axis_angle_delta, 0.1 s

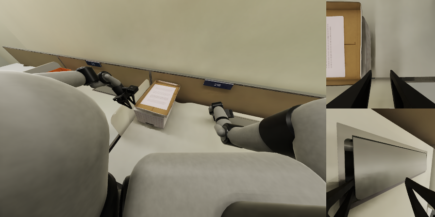R 537 -456 35, 17 -69 -71, -23 -72 65, 90. L 450 244 267, -16 -42 -89, -94 35 0, 34. Base. Camera 63 62 642, 69 0 -72, 0 -100 0

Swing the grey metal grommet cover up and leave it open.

right position: 0.8 -0.5 1.0; rotation: 0.36 -0.45 0.82 5.5
left rotation: -0.32 0.01 -0.95 0.1; gripper: 3.5
base: 0.0 0.0 0.0
